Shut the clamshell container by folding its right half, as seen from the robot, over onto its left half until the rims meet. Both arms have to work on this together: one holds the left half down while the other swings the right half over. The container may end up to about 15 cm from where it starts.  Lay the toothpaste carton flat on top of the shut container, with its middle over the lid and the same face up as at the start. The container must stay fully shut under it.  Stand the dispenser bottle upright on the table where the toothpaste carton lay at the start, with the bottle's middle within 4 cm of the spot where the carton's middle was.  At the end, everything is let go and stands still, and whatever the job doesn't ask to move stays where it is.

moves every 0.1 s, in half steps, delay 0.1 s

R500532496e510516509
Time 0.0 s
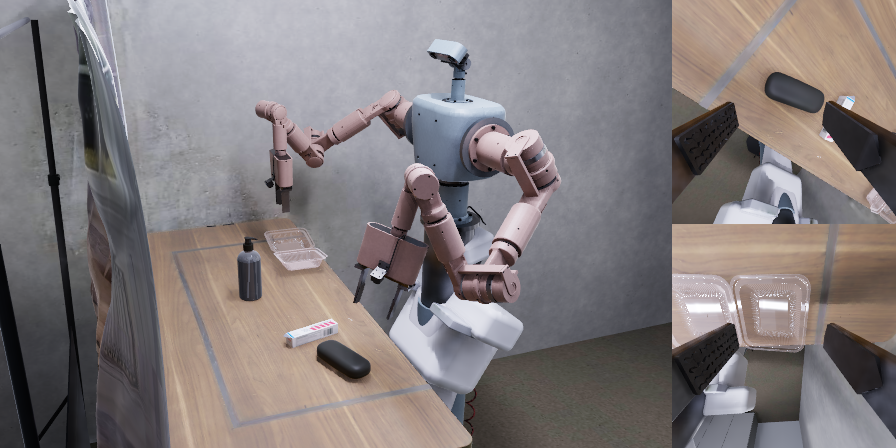C520 R453688794501600503469497595082e482654835 L521685596472596494415478548082e576666589

R505598481496500502500e537546526 L499496503
R522648474494500502500e559566543 L499496503
R530628483e553554539
R519560494e525524518
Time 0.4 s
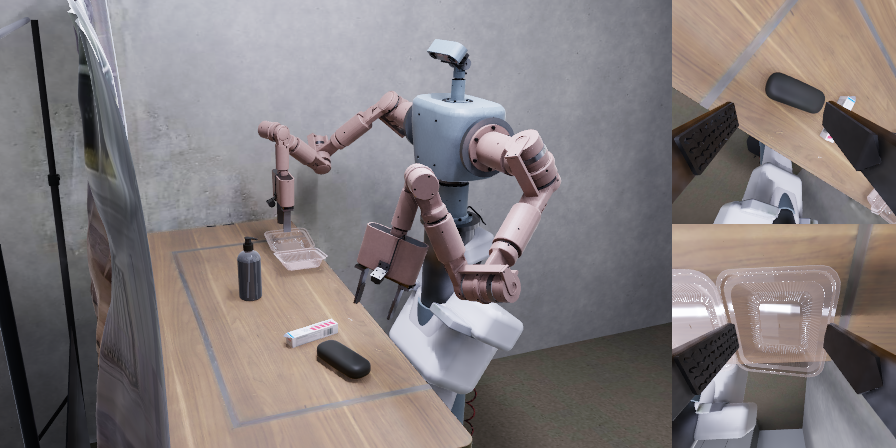C520 R456711791500600501469499595082e487661839 L521685596472596494415478548082e576666589

R506512500
R497498499
R497498497
R497496497
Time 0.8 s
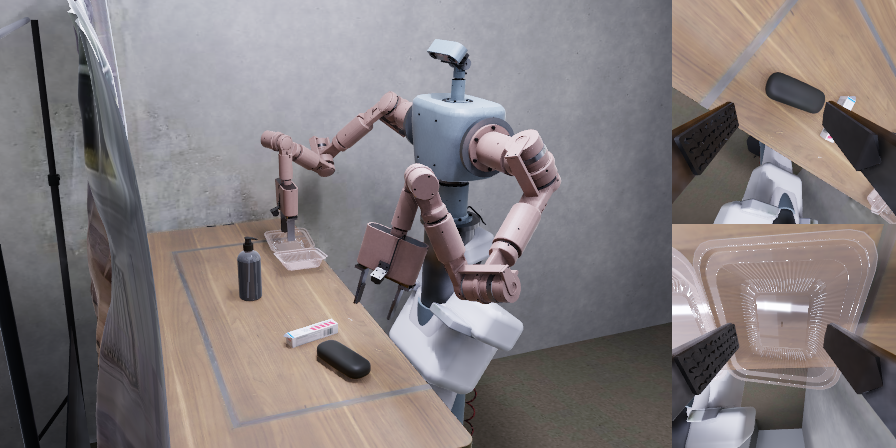C520 R457713791500600501469499595082e490663841 L521685596472596494415478548082e576666589

R497496497
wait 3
R503510497499500498473
R505520491499500498473
R507522491500500500488
R506522493500500500488
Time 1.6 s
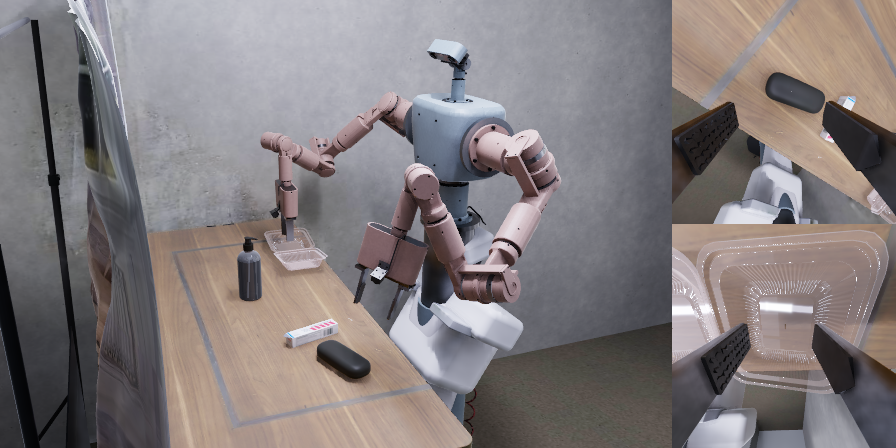C520 R457715789500600500469500595058e491664841 L521685596472596494415478548082e576666589

R503522497500500500489
R503520497500500500495
R504514498e502496510
R502512499e498494512
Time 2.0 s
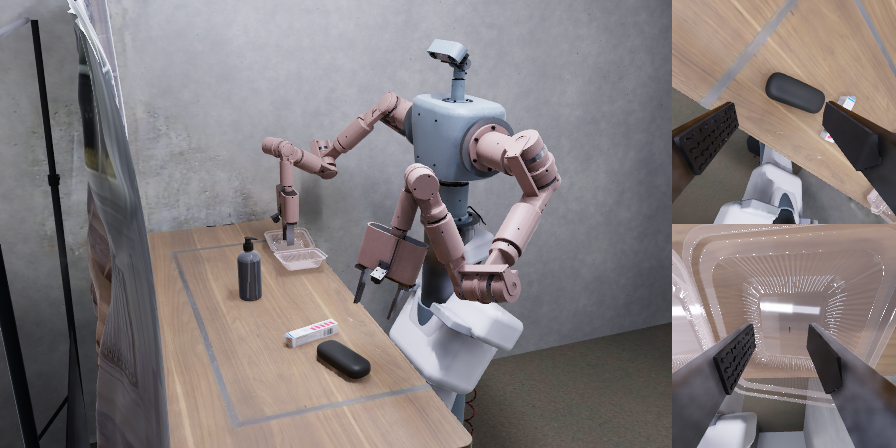C520 R458719788500600500470500595049e492666841 L521685596472596494415478548082e576666589

R501514502
R498514501
R500512500
R501510502
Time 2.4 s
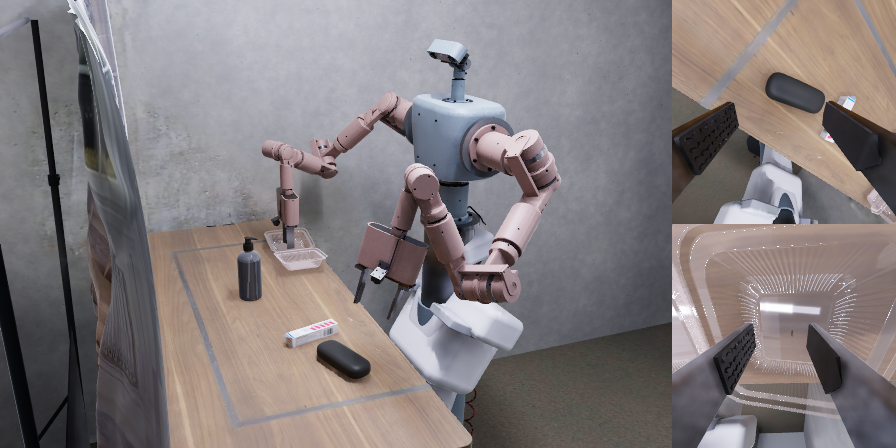C520 R458721788500600500470500595049e492666842 L521685596472596494415478548082e576666589

R501510502
R500508500
R502508499
R500508500e497492510
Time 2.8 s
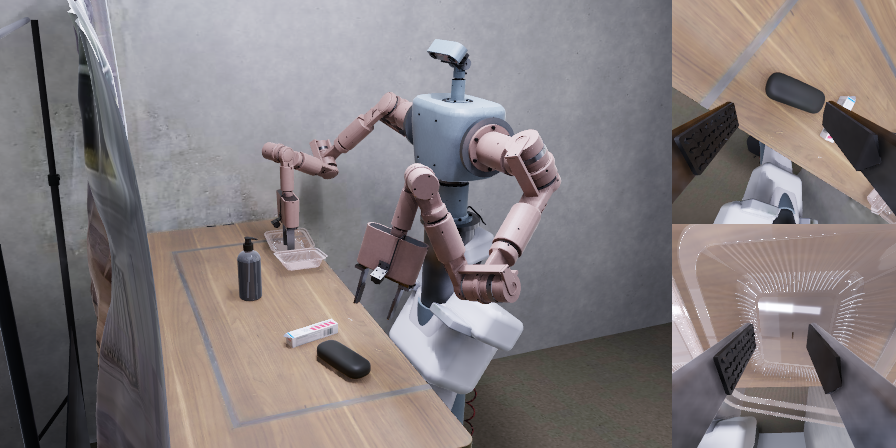C520 R458724788500600500469500595049e493666843 L521685596472596494415478548082e576666589

R500506500e496492510
R499504503
R500506500
R500506500
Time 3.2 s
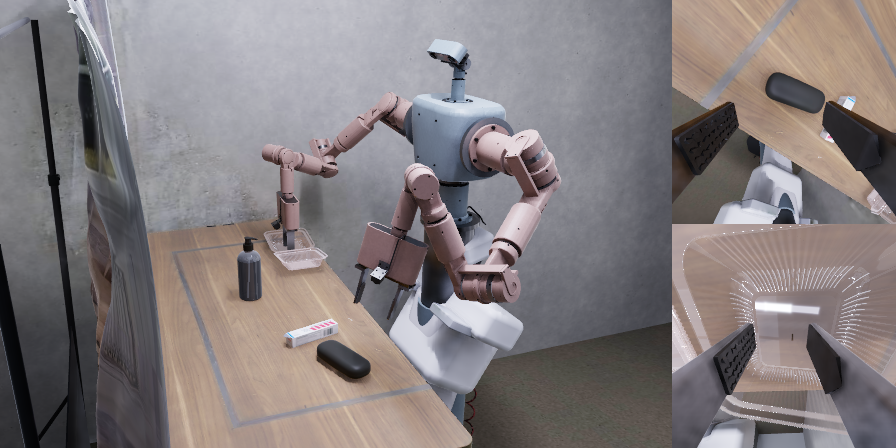C520 R458724788500600500469500595049e493665843 L521685596472596494415478548082e576666589

R501504502
R501504502
R500506500
R500506500
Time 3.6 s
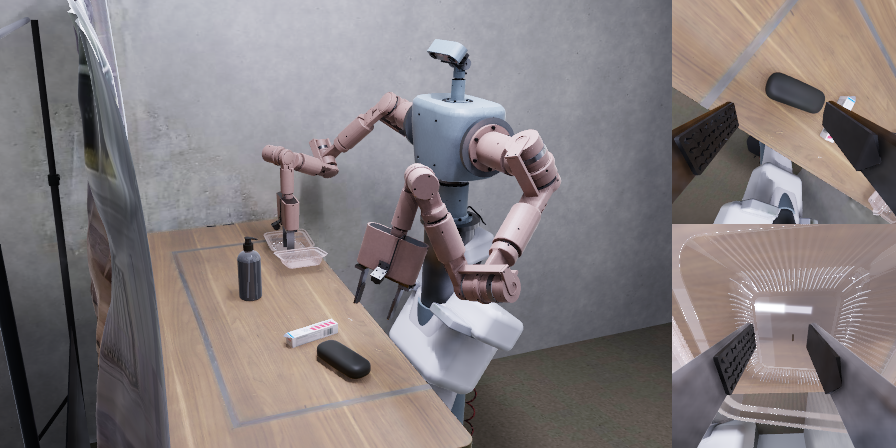C520 R458725788500600500470500595049e493665844 L521685596472596494415478548082e576666589

R500506500e497492508
R500506500e496490510
R501504502
R501504502
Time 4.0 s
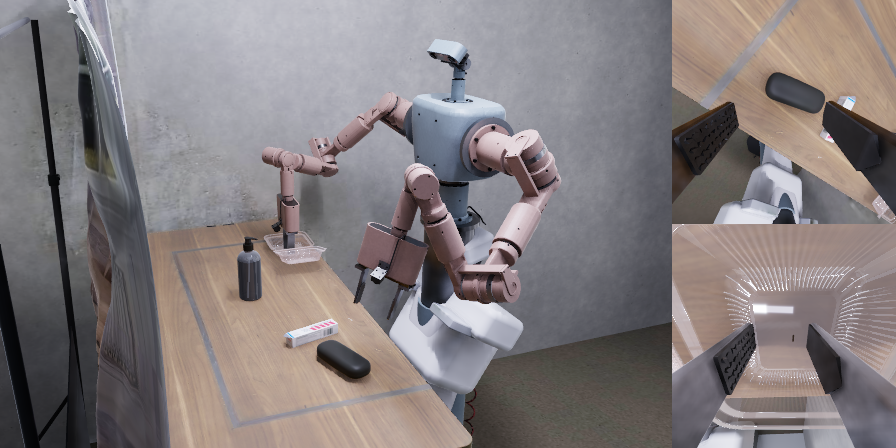C520 R458727788500600501469499595049e493665845 L521685596472596494415478548082e576666589

hold
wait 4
R499500487
R501502476
R505502470
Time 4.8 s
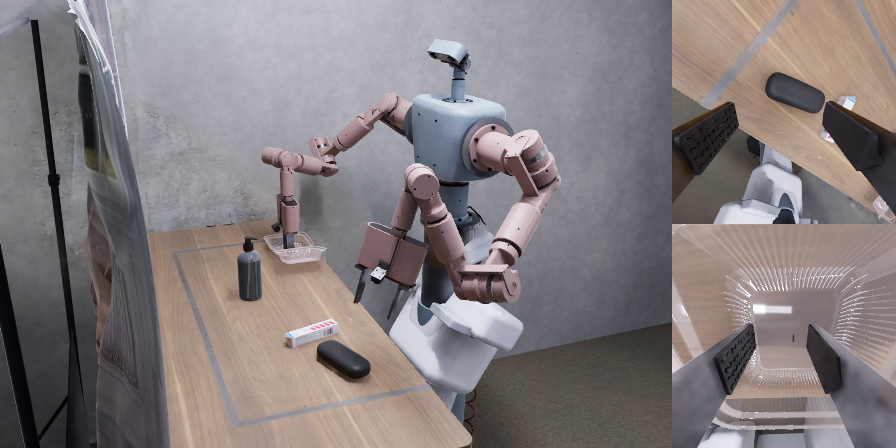C520 R458727786500600500469500595048e492665843 L521685596472596494415478548082e576666589

R505502470
R504502468
R503500475
R503500477
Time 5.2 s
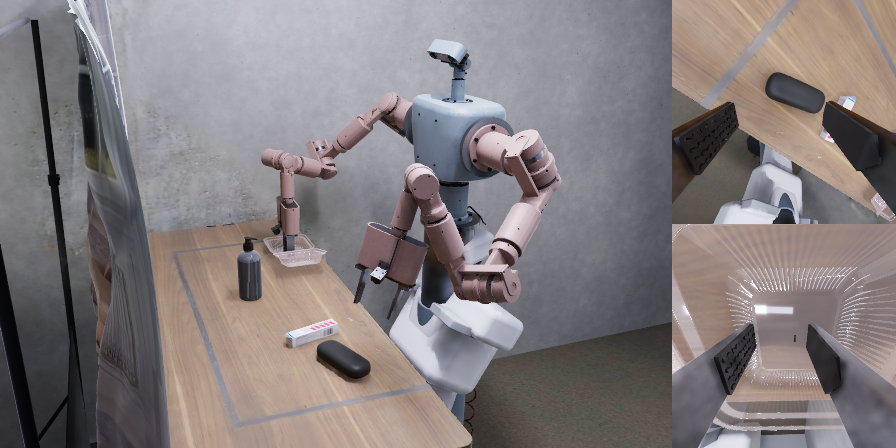C520 R458727781500600500469500595048e491666838 L521685596472596494415478548082e576666589

R505502474
R505502470
R500500500
R500500500
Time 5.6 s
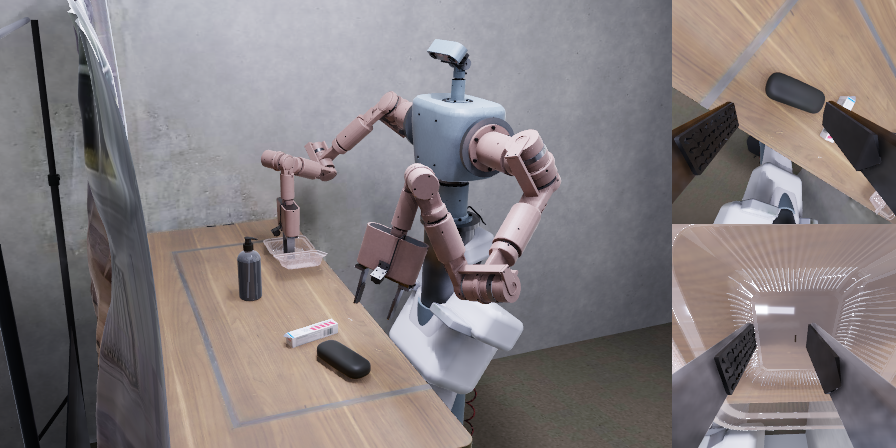C520 R459727776500600499469501595048e491666835 L521685596472596494415478548082e576666589

R500498504
hold
hold
hold
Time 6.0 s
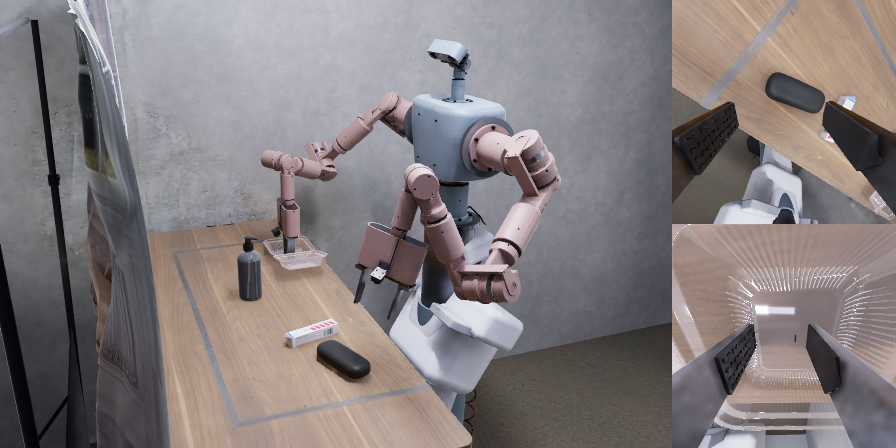C520 R459727777500600500469500595048e491666834 L521685596472596494415478548082e576666589

R502500488
R504498479
R506498472
R505498470
R502498480
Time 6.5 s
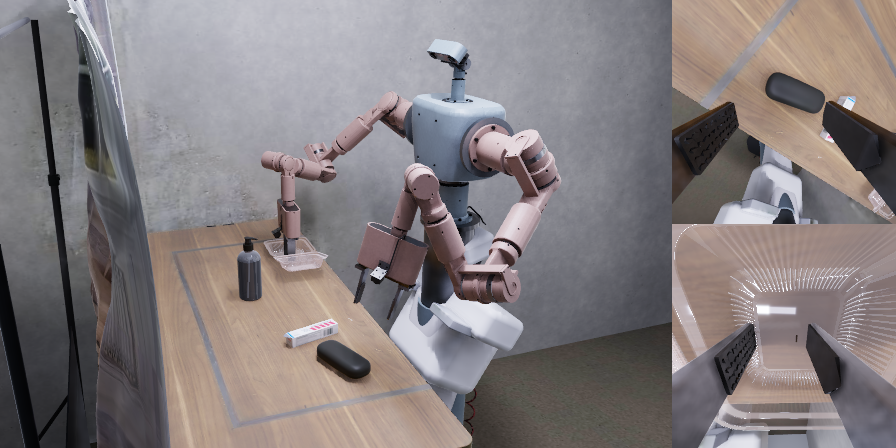C520 R460727773500600500469500595048e491666832 L521685596472596494415478548082e576666589

R501492493
R500484500
R499454498
R499428498
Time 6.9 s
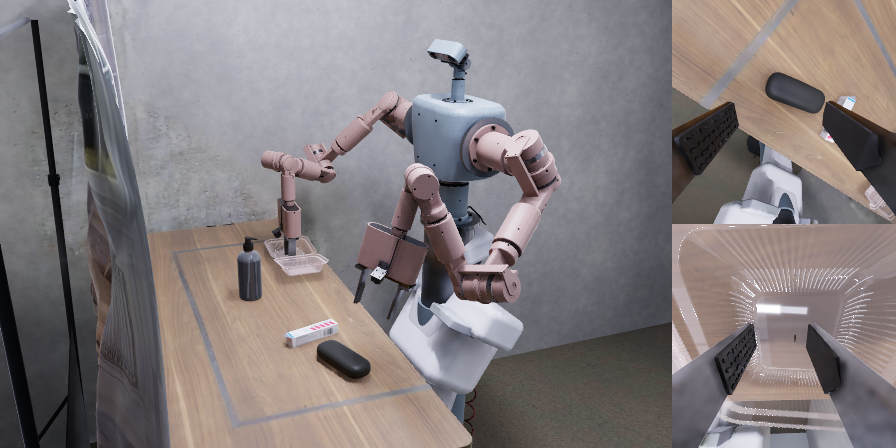C520 R460723772500600501470499595048e489665829 L521685596472596494415478548082e576666589

R497418497501500502535
R497418497501500502535
R498430496498500501513
R497444497e475466497
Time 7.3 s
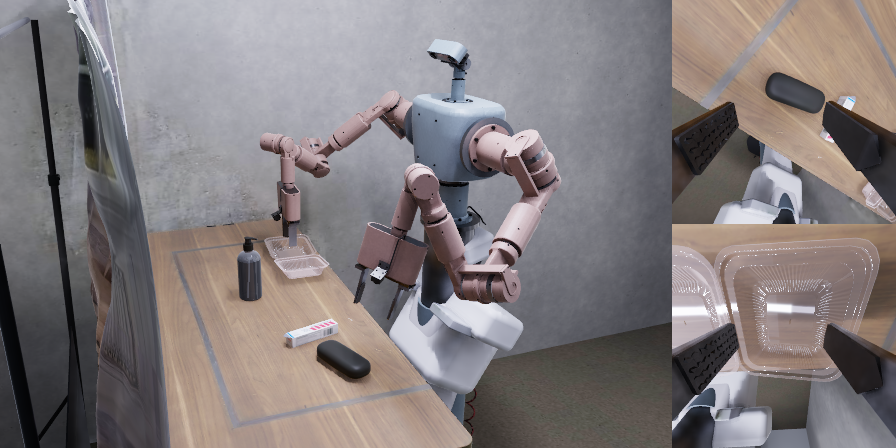C520 R460707772500600501470499595082e484658828 L521685596472596494415478548082e576666589

R493450516e477462514
R486448534
R489470526
R495490509
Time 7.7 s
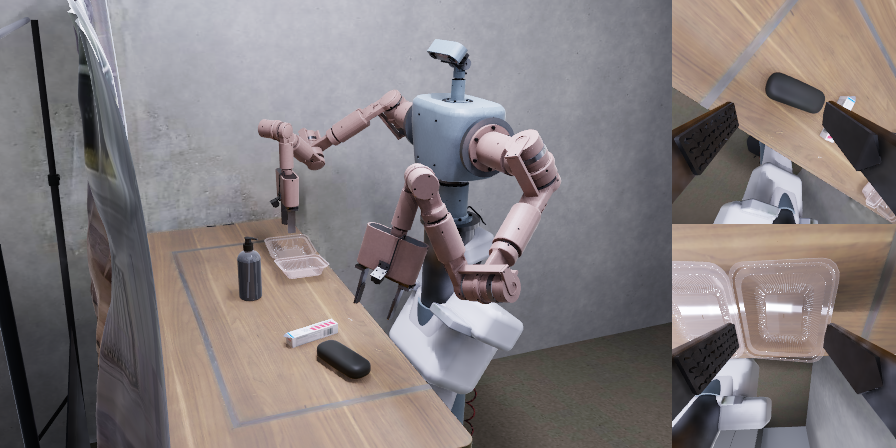C520 R458698776499600500471499596082e481653829 L521685596472596494415478548082e576666589

hold
hold
R499502503501498497500e501500502
R495512515500496489500e501500508
R492522529496496480500e504502520
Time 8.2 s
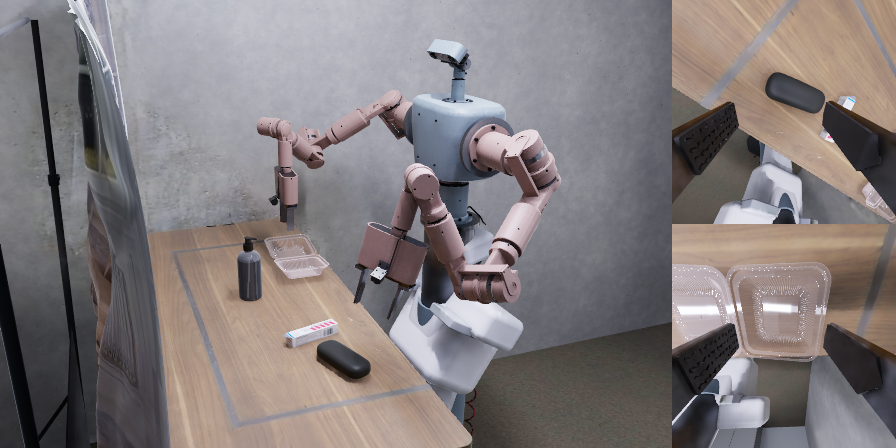C520 R458699777503600501468500595082e480653831 L521685596472596494415478548082e576666589

R489530541493496473500e504500531
R488536550489496468500e506500536
R489536557484498466500e508500540
R489536558478500468500e509498542
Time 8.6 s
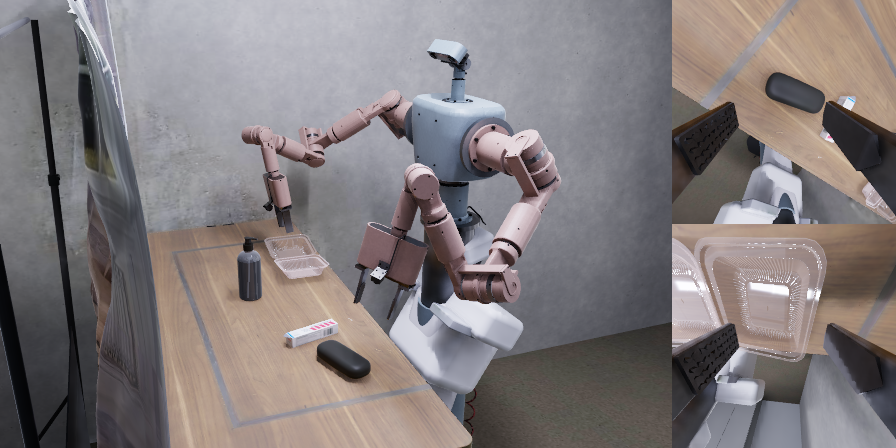C520 R456706786525597493464516592082e481652837 L521685596472596494415478548082e576666589

R489532557475504471500e509498542
R488528555476506478500e509496537
R489522548476506484500e507496534
R493516535480506489500e506496526
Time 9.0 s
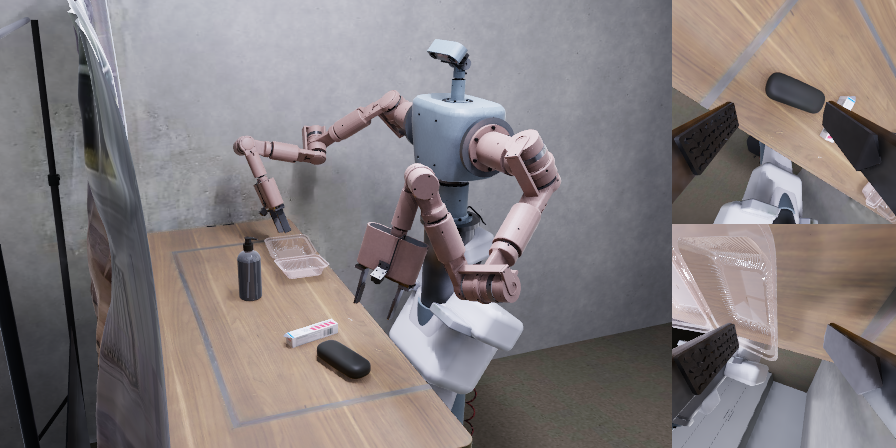C520 R454711797540588476470538587082e483652844 L521685596472596494415478548082e576666589

R496510521489504494500e504498516
R497502510e500498506
hold
hold
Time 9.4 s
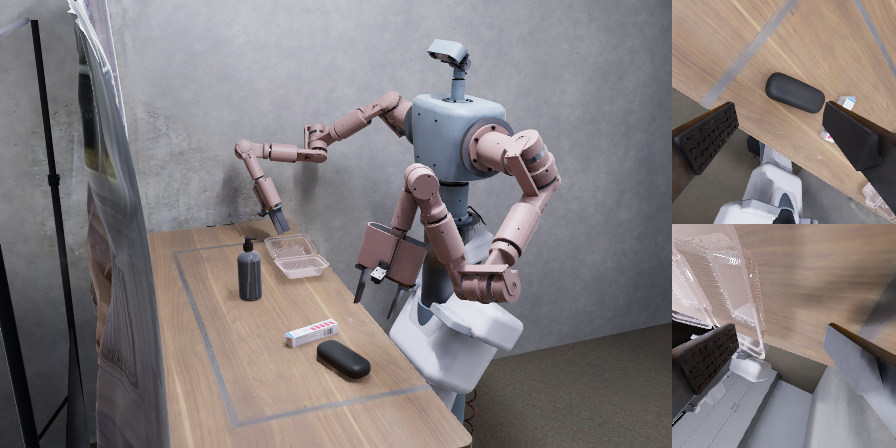C520 R453713800542586471472543586082e483651846 L521685596472596494415478548082e576666589

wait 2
L494502507e499500503
L478506524505498502500e491502510
L455510549512498504500e482504520
L438516575519498503500e472504531
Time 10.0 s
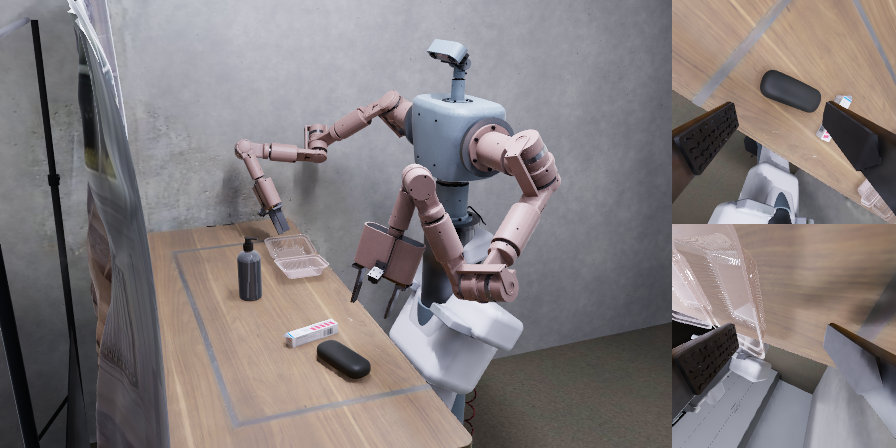C520 R453712800542586471472543586082e483651846 L515687603470595499415474545082e573667593

L423520603523496503500e465504542
L415522630527494502500e459504552
L412524653530494500500e455502559
L413524672534492499500e453498565
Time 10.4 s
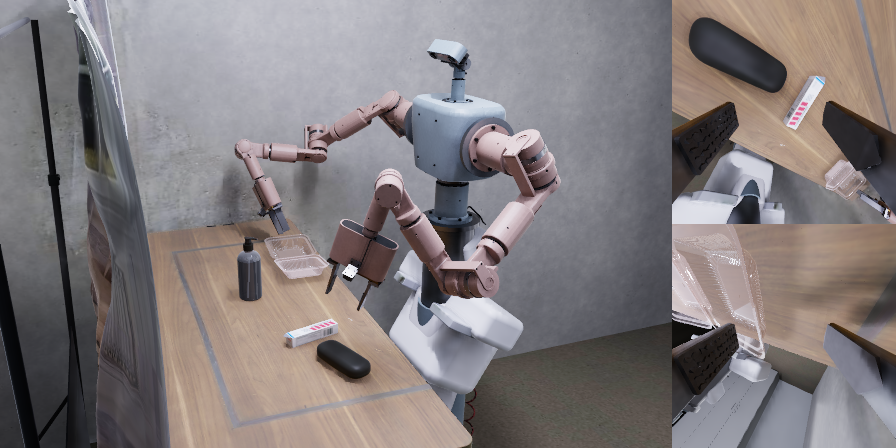C520 R453712800542586471472543586082e483651846 L499691626468594514413466535082e566667601

L419524687536488494500e454496571
L428524698536486492500e453492575
L437522705535484490500e457492578
L452524704533482486500e462488581
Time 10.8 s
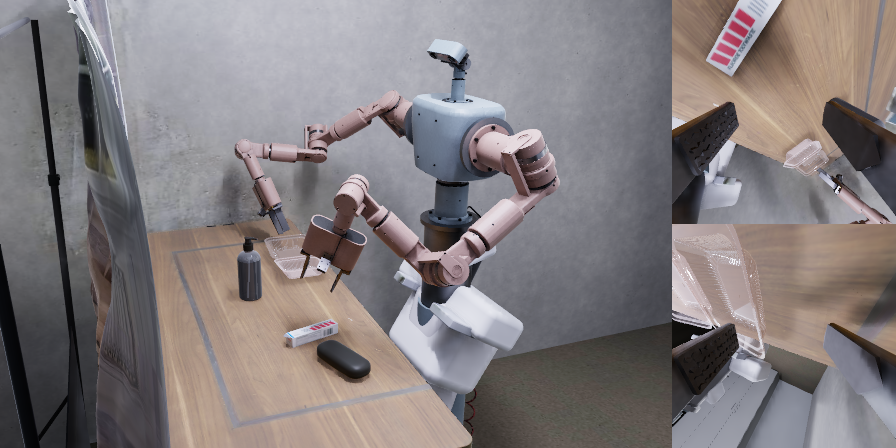C520 R453712800542586471472543586082e483651846 L483696666470589534408464513082e558666615

L464524696532480483500e464486580
L473524686527480482500e469484578
L482524672524480484500e474484573
L489522652521480483500e480484567
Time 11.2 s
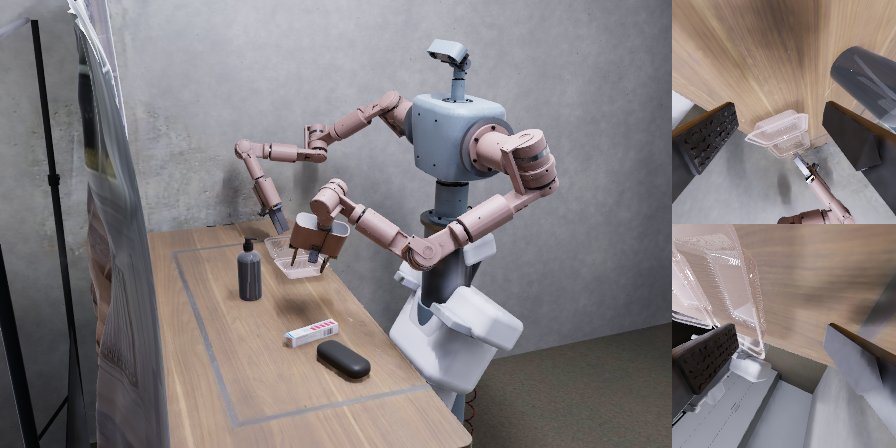C520 R453712800542586471472543586082e483651846 L477702704474584548404475490082e551664630

L493520630517480484500e484484561
L495518608514482488500e489486552
L496516586511484489500e491490542
L499512561508488492500e494492533
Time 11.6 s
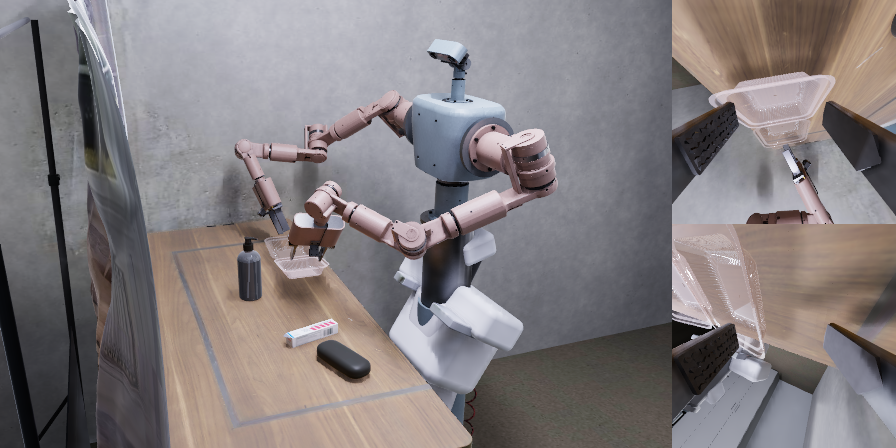C520 R453712800542586471472543586082e483651846 L475706726475581553404488473082e549661641

L500506537503494497500e497496519
L501502513e499498507
hold
hold
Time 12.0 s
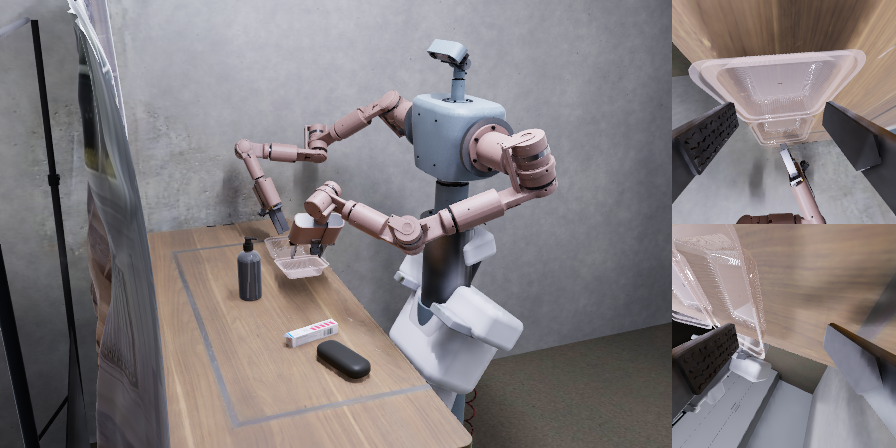C520 R453712800542586471472543586082e483651846 L475706731475580554405489471082e548660644

hold
hold
R503498501500502500460 L498512505502500499460
R503496501500502500460 L498522512500500500460
R503496503500502500460 L498526512500500500460
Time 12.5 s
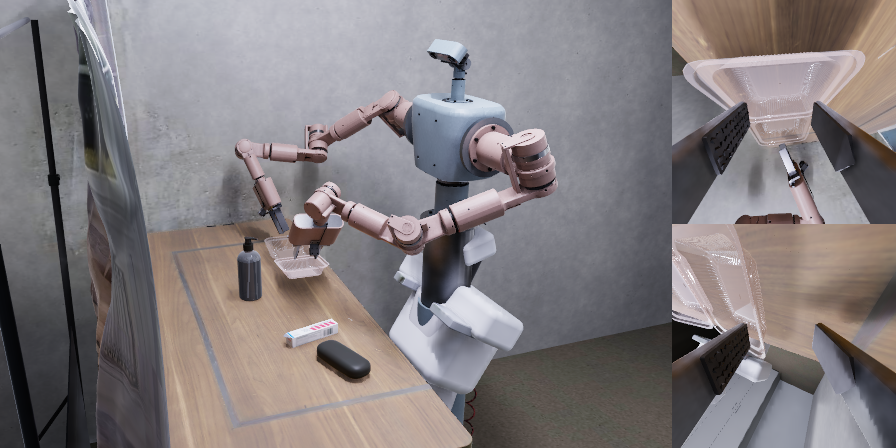C520 R453712800542586470473543586047e484652847 L474708731474580554405490470046e548660645

R503496503500502500460 L497526514500500500460
R503498501500502500469 L499518509500500500469
R501508497495500498487 L499516509500502500487
R502516495490500496500 L496520510e496494500
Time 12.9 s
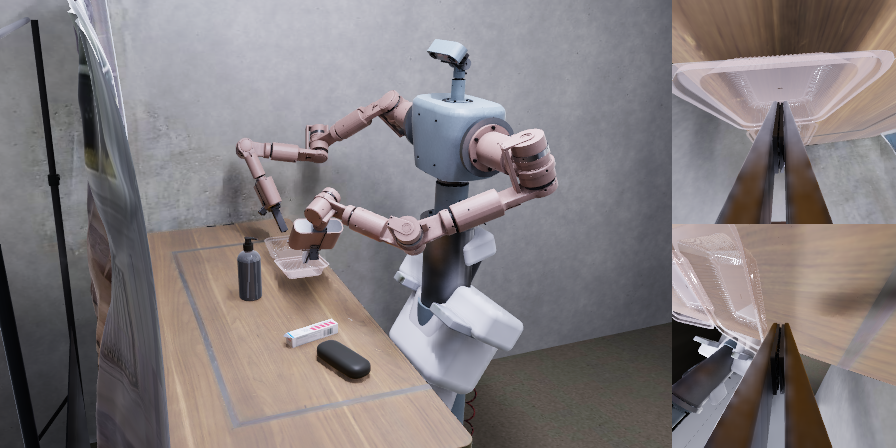C520 R454712800542585469473545585000e484652848 L474712733474580554405489471000e549661647

R504518494488502496500 L496522510e494494502
R502512495492500497500 L496512506
R503512497494500496500 L497512508
R500510496492500497500 L497514508
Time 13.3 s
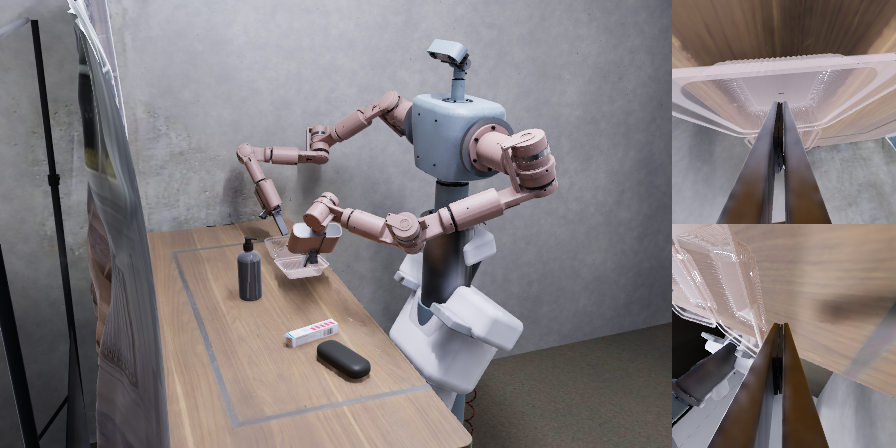C520 R455715799544581463475551582000e485653848 L473716735475580554405490471000e549661648

R502512495493500499500 L497516508
R502512495493502499500 L497514508
R502512495493500499500 L499512507
R502510495492500497500 L500510504
